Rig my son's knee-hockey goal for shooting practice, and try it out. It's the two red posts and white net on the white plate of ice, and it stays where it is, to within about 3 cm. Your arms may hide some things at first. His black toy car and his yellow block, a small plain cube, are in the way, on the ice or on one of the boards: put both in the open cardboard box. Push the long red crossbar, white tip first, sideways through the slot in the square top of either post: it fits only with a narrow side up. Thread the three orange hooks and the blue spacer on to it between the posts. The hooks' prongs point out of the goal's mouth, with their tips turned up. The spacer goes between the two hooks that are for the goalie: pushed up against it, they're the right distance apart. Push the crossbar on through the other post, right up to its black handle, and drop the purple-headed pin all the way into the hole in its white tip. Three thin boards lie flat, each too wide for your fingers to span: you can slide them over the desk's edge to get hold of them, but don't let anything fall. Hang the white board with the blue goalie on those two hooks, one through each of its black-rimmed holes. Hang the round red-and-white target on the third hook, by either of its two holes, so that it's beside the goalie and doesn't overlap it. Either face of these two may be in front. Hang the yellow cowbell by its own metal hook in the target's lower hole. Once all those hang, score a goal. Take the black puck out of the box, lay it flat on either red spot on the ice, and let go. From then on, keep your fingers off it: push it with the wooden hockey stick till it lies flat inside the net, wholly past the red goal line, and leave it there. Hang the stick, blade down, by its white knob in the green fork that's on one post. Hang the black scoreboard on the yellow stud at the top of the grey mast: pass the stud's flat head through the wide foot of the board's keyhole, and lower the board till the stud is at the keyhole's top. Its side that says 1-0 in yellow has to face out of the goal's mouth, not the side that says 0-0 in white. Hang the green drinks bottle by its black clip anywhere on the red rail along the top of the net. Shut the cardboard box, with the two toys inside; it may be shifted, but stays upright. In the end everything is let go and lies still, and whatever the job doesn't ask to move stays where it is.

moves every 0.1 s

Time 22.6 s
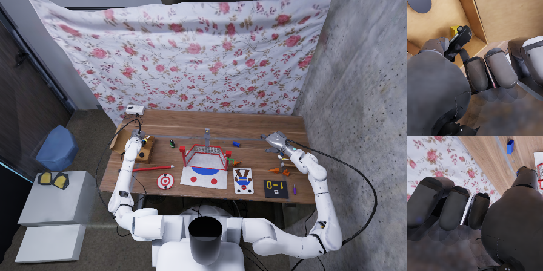C555 R586775425488591541527542413064e623751293 L385830461472596499469492595022e394774334

L504494505
L504494505
L503495504
L502497502
L501498501
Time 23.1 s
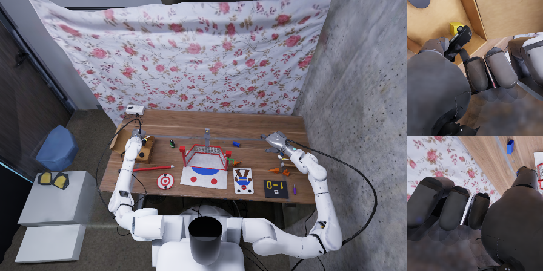C555 R586775425488591541527542413064e623751293 L386829462473596500469491595022e394774334

hold
hold
hold
L500507500
L500515500
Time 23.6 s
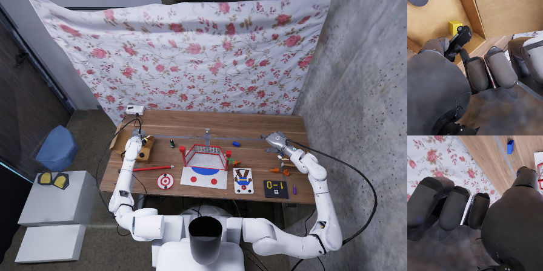C555 R586775425488591541527542413064e623751293 L386830463473596501469490595022e395775335

L500530498
L500540497
L501543496
L501541497
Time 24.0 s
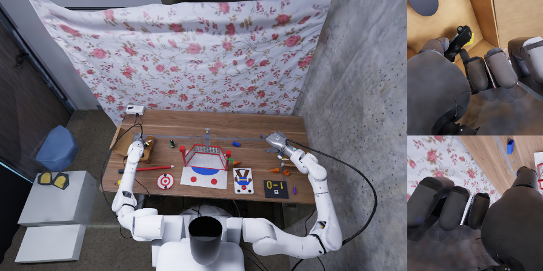C555 R586775425488591541527542413064e623751293 L386843463472596502469489595022e398777335

L501530498
L501524496
L500518493
L500509496
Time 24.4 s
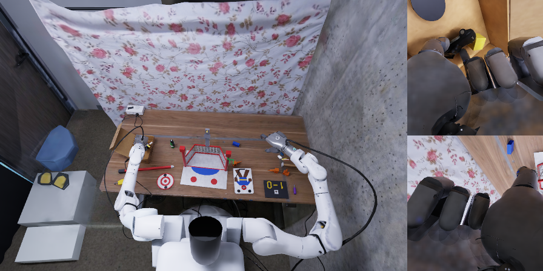C555 R586775425488591541527542413064e623751293 L386848463473596502469489594021e400778336

L501507496
L501507495
L501507495
L501507495
L501507496
L501507496
L501506496
L501506496
L501506496
L501506496
L501506496
L501506496
L501506496
L501506496
L501506496
L501506496498500500527
L501506496498500500527
L501506496498500500520
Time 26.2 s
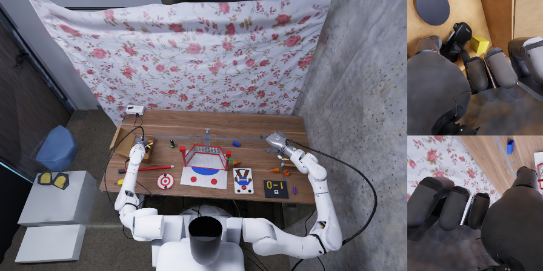C555 R586775425488591541527542413064e623751293 L386850462472596500469491595039e400778336

hold
hold
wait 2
L501492500
L501484500
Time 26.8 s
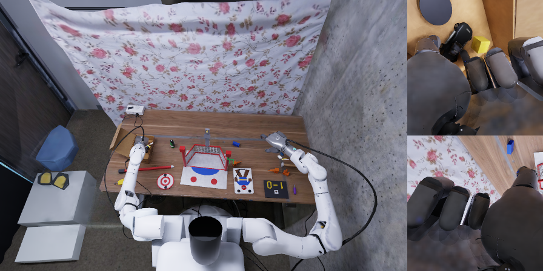C555 R586775425488591541527542413064e623751293 L387850462473596499469492595041e399778336

L499469502
L495456504
L495448499504500499500
L496448492504501496500
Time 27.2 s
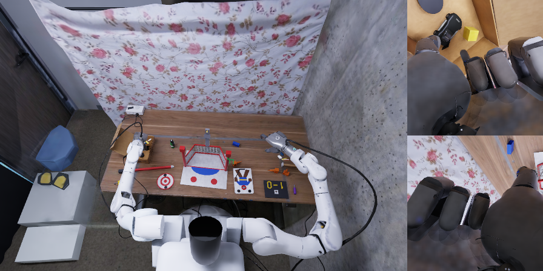C555 R586775425488591541527542413064e623751293 L388835460476597500470493595041e395776331

L495457470505502490500
L494464453507503486500
L491485438507503485496
L491501433506502484500
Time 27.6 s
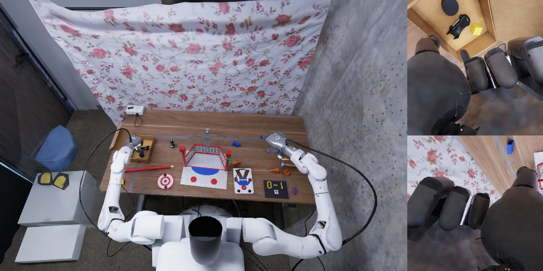C555 R586775425488591541527542413064e623751293 L389823443498600510473490596041e386775312

L494520436504502485500e490497433
L497529442504502486500e497498443
L499533454503502489500
L499531465502500490500
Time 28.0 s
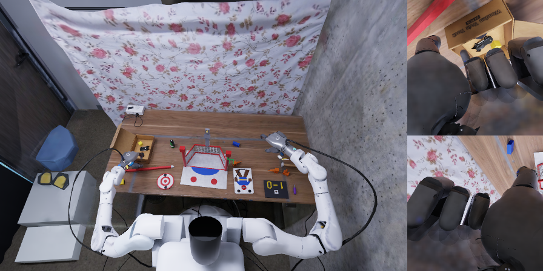C555 R586775425488591541527542413064e623751293 L390834423518597515475490596040e385776292

L499520482501500494500
L498512493
L498501501
L499498502
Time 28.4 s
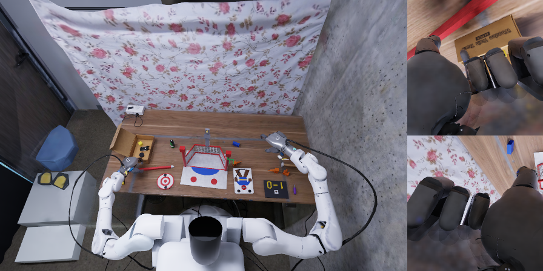C555 R586775425488591541527542413064e623751293 L390839419522596514475491596040e386777290

L499496503
L498496503
L498495503
L498495504
L499496503
L499497502
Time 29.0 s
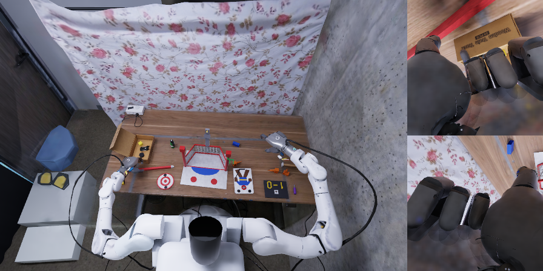C555 R586775425488591541527542413064e623751293 L390839419522596515475491596040e386777290

L499498502
L499499501
hold
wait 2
L501506501
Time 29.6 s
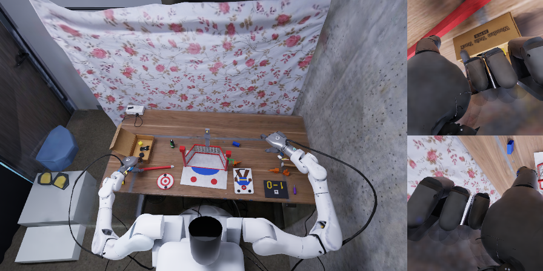C555 R586775425488591541527542413064e623751293 L390838419522596516475490596040e386777290

L503512502501500499500
L506521502
L508528502
L508526502500500499492
